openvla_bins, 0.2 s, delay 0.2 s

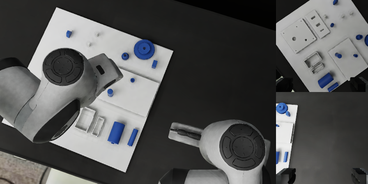R 166 113 862, 3 11 99, 96 27 -6, 77. L -126 14 928, 0 20 98, 83 -54 11, 78. Camera 1109, 0 -22 -98

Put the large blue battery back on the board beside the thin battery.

128 128 128 128 128 128 254 127 128 128 128 128 128 255
